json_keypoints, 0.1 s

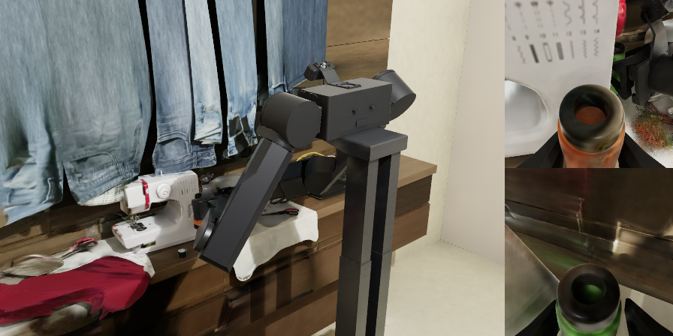R 596 98 74, 84 42 -34, 45 -89 1, 52. L 430 192 144, 91 -24 -35, -26 -97 0, 39. Camera -986 1161 906, 72 -61 -34, -64 -76 0
{"right": {"points": [495.1, 47.5, 114.8, 579.8, 130.3, 74.0, 612.2, 66.3, 74.5]}, "left": {"points": [321.3, 221.4, 185.9, 422.3, 163.7, 144.2, 437.7, 220.7, 144.4]}}

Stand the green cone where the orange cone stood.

{"right": {"points": [495.2, 47.6, 115.0, 584.8, 120.3, 74.1, 607.0, 76.6, 74.4]}, "left": {"points": [321.3, 221.4, 186.0, 423.7, 169.2, 144.4, 436.2, 215.0, 144.5]}}
